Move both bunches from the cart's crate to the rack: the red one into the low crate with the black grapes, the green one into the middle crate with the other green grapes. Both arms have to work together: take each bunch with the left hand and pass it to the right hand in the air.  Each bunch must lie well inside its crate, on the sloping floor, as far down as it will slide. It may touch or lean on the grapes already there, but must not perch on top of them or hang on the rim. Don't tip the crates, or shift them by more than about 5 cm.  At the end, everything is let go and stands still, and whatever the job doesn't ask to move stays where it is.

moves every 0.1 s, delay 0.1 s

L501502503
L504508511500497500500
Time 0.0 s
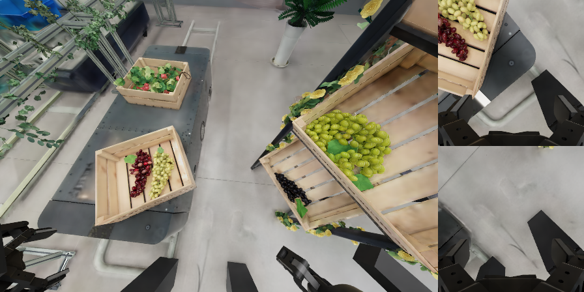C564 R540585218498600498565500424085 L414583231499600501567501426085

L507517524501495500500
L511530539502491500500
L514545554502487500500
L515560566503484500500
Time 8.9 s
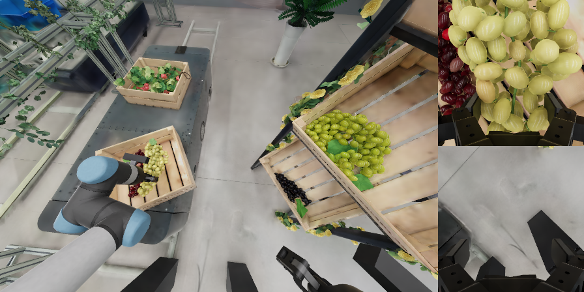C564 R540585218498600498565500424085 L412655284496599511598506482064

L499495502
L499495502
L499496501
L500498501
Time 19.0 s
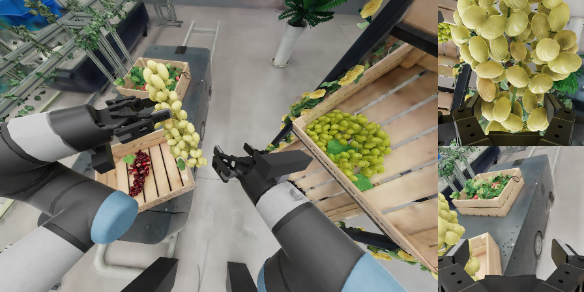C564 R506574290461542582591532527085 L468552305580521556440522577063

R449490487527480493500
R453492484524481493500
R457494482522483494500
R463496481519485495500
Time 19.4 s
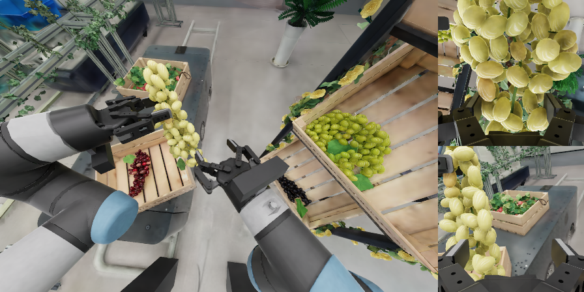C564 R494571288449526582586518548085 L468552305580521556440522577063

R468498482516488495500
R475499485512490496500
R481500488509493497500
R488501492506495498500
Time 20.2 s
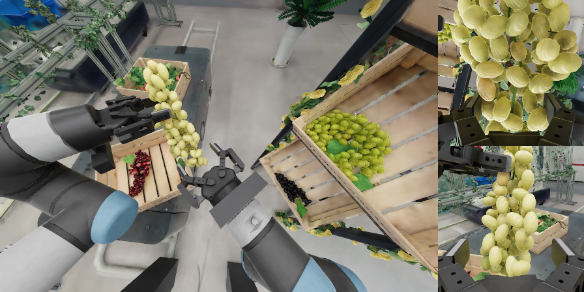C564 R484569282439515578579504561085 L468552305580521556440522577063

R498501499
R498501499
hold
hold
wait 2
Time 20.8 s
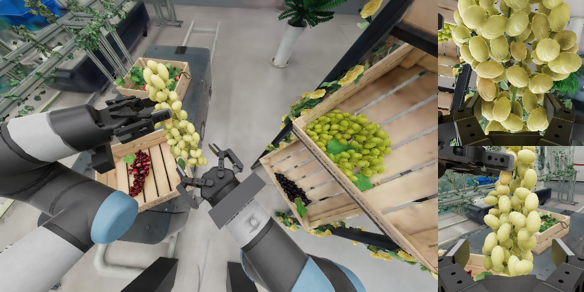C564 R484570282439515578579504561085 L468552305580521556440522577063

hold
R497501505
R494502510500499501500
R491503514
R490502517500498501500
R489502517
R489501516
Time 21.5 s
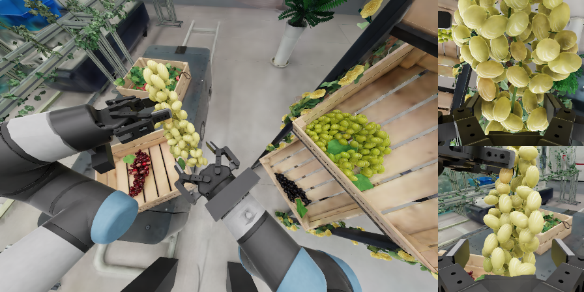C564 R481571285438515577578505562085 L468552305580521556440522577063

R490501515
R491501514
R492500513
R493500512
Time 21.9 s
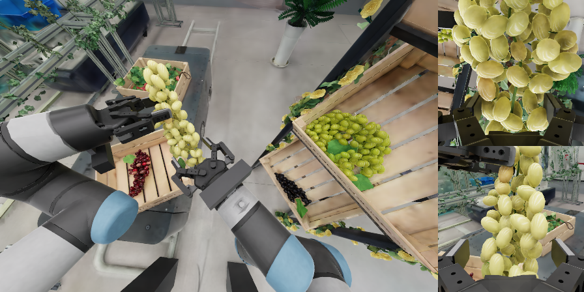C564 R479572288437515576577505563085 L468552305580521556440522577063

R493500511
R494499510
R495499509
R495499508
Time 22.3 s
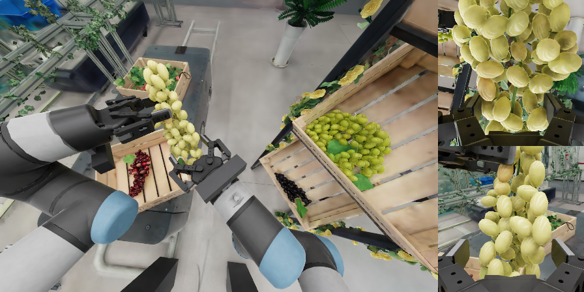C564 R477572290437515576577505563085 L468552305580521556440522577063

R496499508
R496499507
R497499507
R497499506
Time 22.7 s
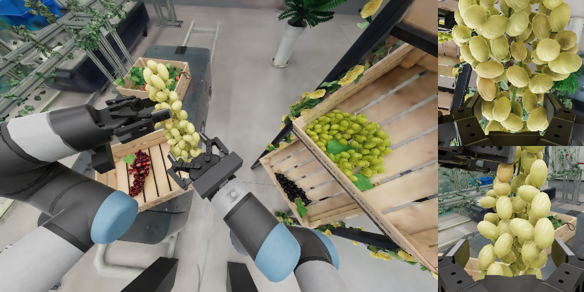C564 R476572292437515576577505563085 L468552305580521556440522577062

R498498506
R498498505
R498498505
R498499505
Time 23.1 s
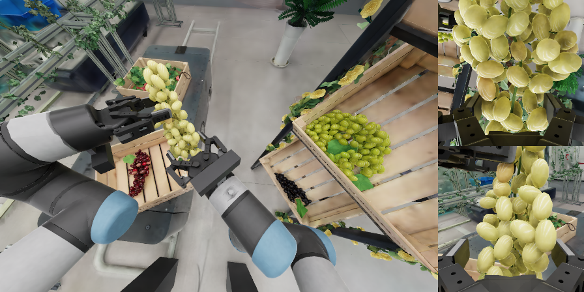C564 R475573293437515576577505563085 L468552305580521556440522577062

R498499505
R499499505
R499498504
R499498504
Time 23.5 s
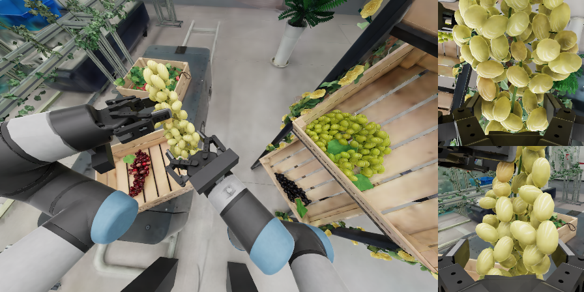C564 R474573293437515576577505563085 L468552305580521556440522577062

R499498505
R499498505
R499499505
R499499504
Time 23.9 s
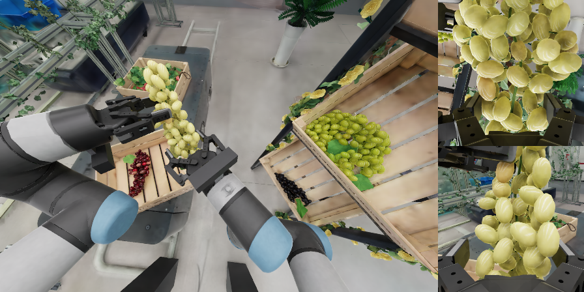C564 R474573294437515576577505563085 L468552305580521556440522577062

R500498503500500500460
R500498503500500500460
R500498502500500500460
R500498502
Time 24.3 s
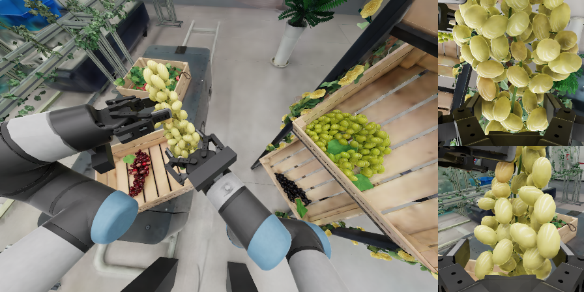C564 R473573295437515576577505563077 L468552305580521556440522577062

R500499501500500500460
R501499501500500500460
R501499501500500500460
R501499501500500500460
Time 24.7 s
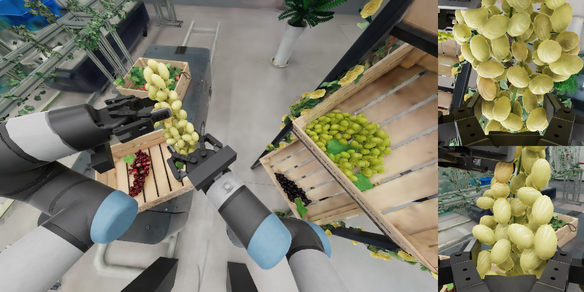C564 R473573295437515576577505563060 L468552305580521557440522577062

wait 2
L501501499
L501501499
L501501499
L501501499
L501502499
L501502499
L501502499
L501502499
L501502499
L501502499
L501502499
L501502499
L501502499
L501502499
L501502499
L501502499500500500523
L501502499500500500523
L501502499500500500523
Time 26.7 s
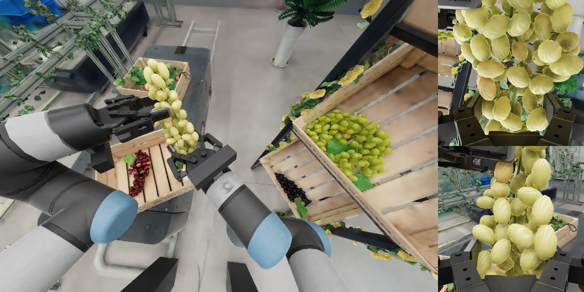C564 R473572295437515576577505564060 L468552305580520557440522577062

L501502499500500500523
L501502499499500500523
L501502499499500500509
L501502500
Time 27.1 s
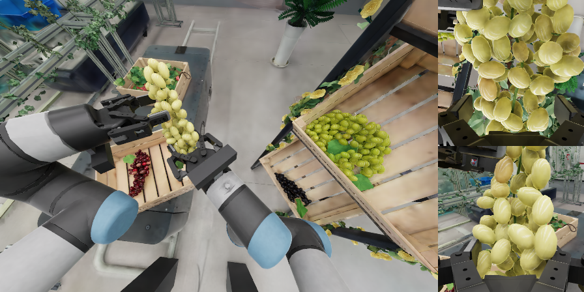C564 R473572295437515576577505563060 L468552305580520557440522577085

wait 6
L495499497
L492498495
L489497492
L487496491
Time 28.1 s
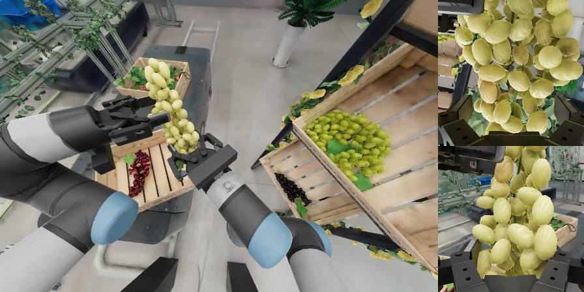C564 R474572295437515576577505563060 L468553305580521557440523576085

L487495490
L488495491
L488495491
L489495492
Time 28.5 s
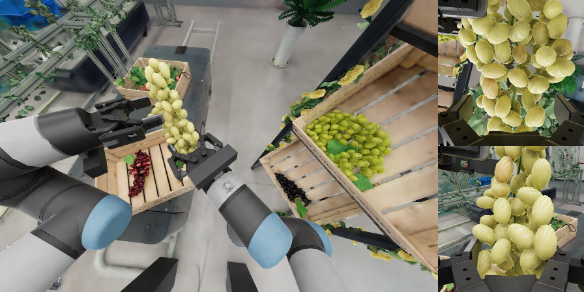C564 R474572295437515576577505563060 L465552303580521557440523576085

L490495493
L491496493
L492496494
L492496494
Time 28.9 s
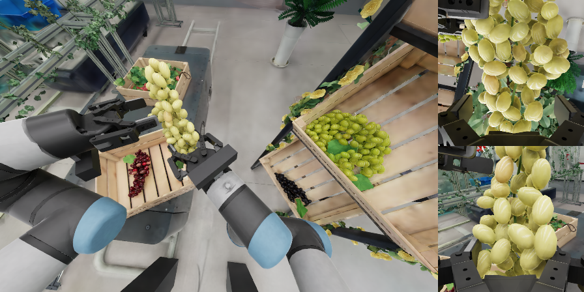C564 R474572295437515576577505563060 L463551301580521557440523576085

L493496495
L493496495
L494497495
L494497496
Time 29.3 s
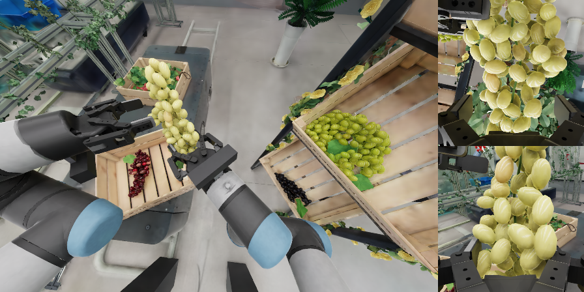C564 R474572295437515576577505563060 L461551300580521557440523576085

L495497496
L495497496
L495497496
L495497496
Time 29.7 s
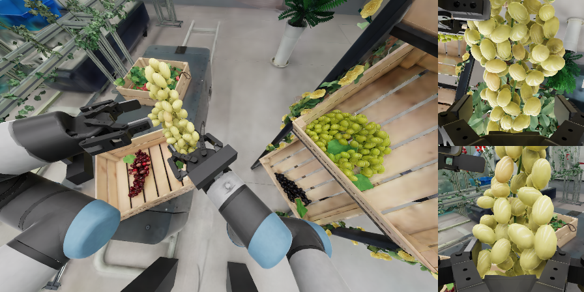C564 R474572295437515576577505563060 L460551300580521557440523576085

L495497496
L495497496
L496497496
L496497496
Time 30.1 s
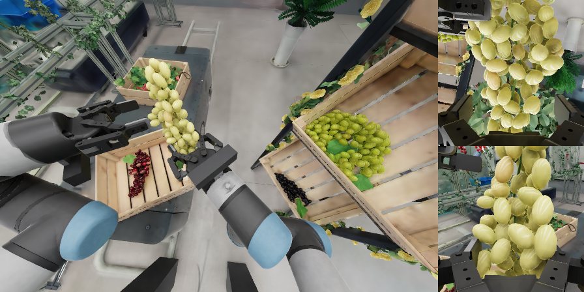C564 R474572295437515576577505563060 L460551299580521557440523576085

L496497496
L496497497
L497497498
L497498498
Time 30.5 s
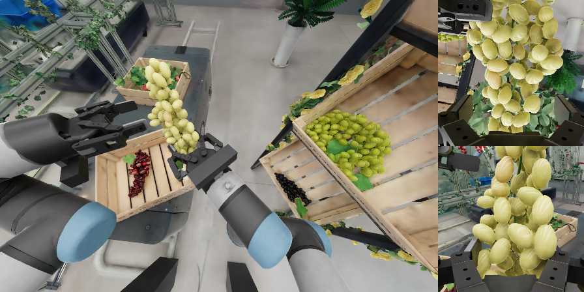C564 R474572295437515576577505563059 L459550298580521557440523576085

L498498498
L498498498
L499498499
L499498499
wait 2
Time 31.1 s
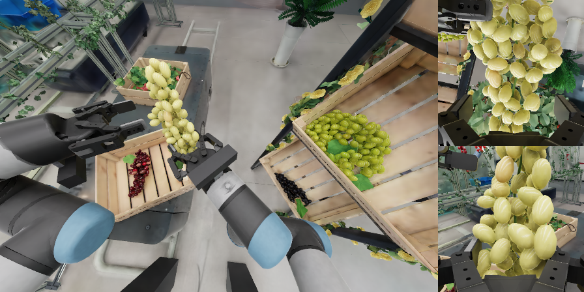C564 R474572295437515576577505563059 L458550298580521557440523577085

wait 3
R503500502500501499490
R512498508500505497490
R526496516500509493490
R545493526500515488490
R566489534500521482490
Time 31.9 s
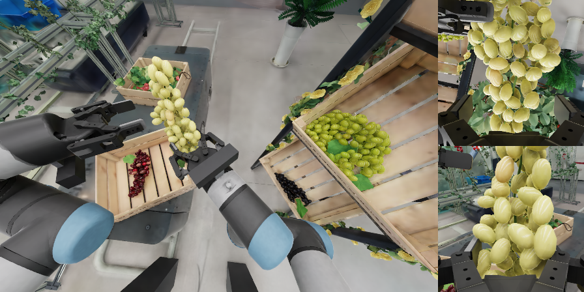C564 R476572296440516578579503561059 L458550298580520557440523577085

R586487537499526476490
R605485536496530469490
R622483529493532463490
R635482517489533458490
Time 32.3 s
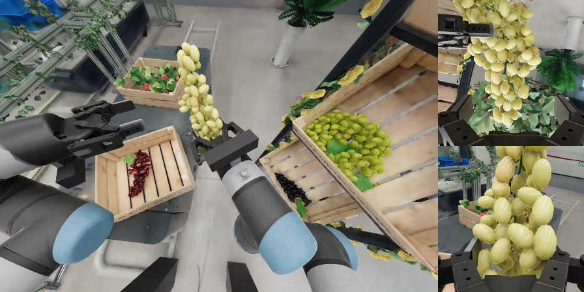C564 R494570305460526588589488544059 L458550298580520557440523577085

R608485508490525467490
R614484494486525464490
R619482479481525462490
R630478462476526457490
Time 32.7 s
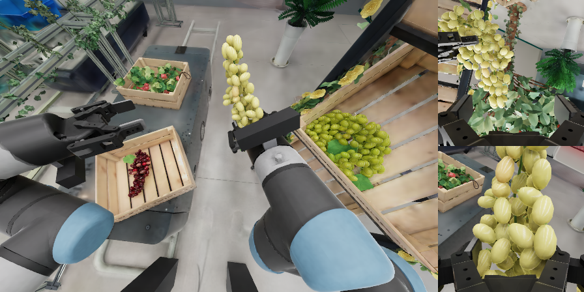C564 R523566308492542591590463524059 L458550298580520557440523577085

R604481464479520466490
R606478450475519464490
R603474436471518464490
R605469421466518463490
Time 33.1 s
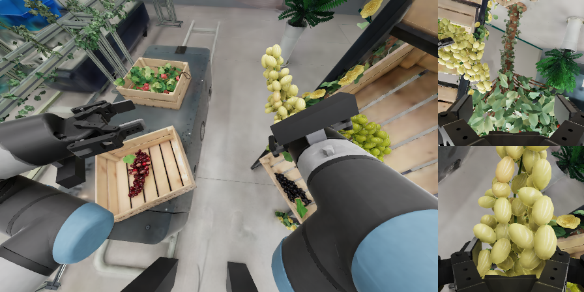C564 R550562299524555580578440518059 L458550298580520557440523577085

R582473434472514471490
R576470426470513472490
R568468423469512474490
R563466419468511475490
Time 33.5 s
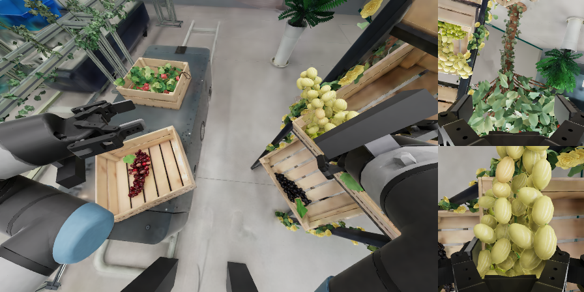C564 R571556282549563560563427525059 L458550298580520557440523577085

R556465420468510478490
R546468430472508482490
R533475446479506487490
R521482464486504492490
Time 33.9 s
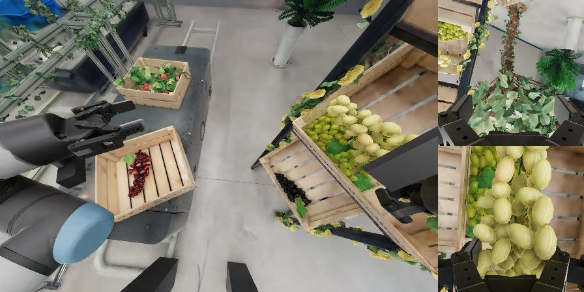C564 R585548263566565538552424540059 L458550298580520557440523577085

R513489479492502495490
R507493489496501497490
R504496495
R503497498
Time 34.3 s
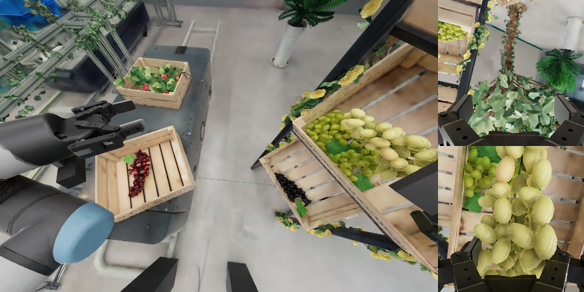C564 R588546257570564531549425546059 L458550298580520557440523577085

R502498499
R502498499
R501499500
hold
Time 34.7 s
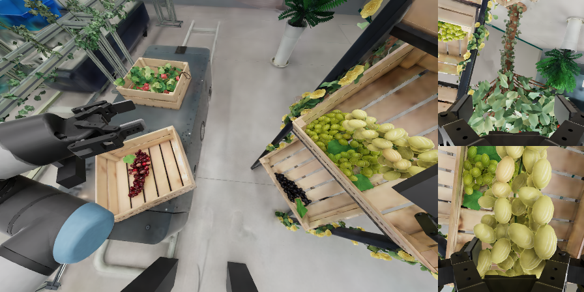C564 R589545256570564530548425546059 L458550298580520557440523577085

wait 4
R505503501503505501490
R511506502506510502490
R515508503508514503490
R519510503510517503490
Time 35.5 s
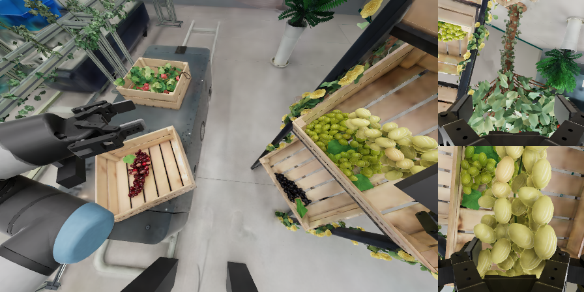C564 R590545256571564529550425543059 L458550298580520557440523577085

R521511503512518502490
R521511503512518502490
R522511503513519502490
R522512503513519502490
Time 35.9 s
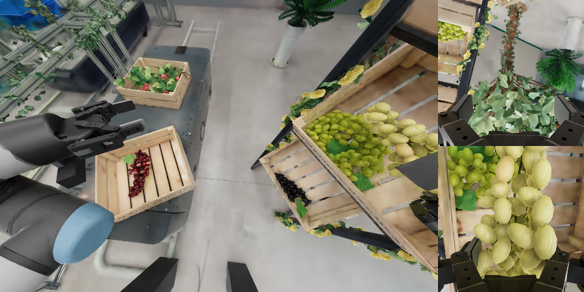C564 R594547257574563525557423528059 L458550298580520557440523577085

R521511503513518501490
R521512502513519501490
R521512502513519501490
R520512502513518500490
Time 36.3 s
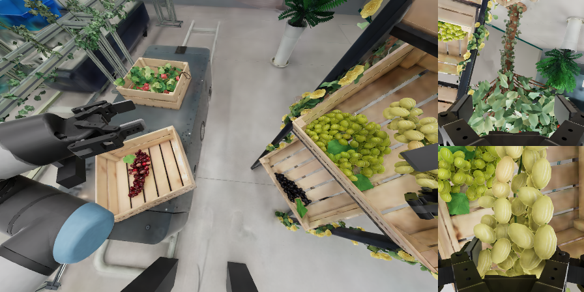C564 R599550257576562520561421510059 L458550298580520557440523577085

R521512502513519500490
R521512501514519500490
R520512501513518500490
R520512501514518499490
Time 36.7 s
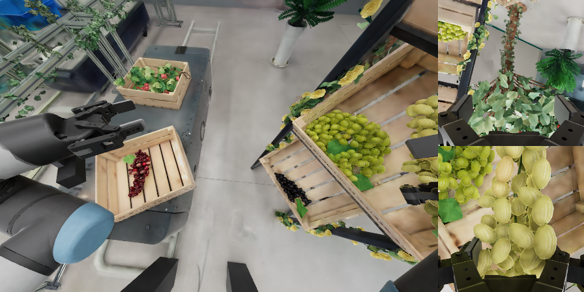C564 R604553258579560514561421492059 L458550298580520557440523577085

R521513501514518499490
R519512501514517499490
R520513500514518498490
R520513500515518498490
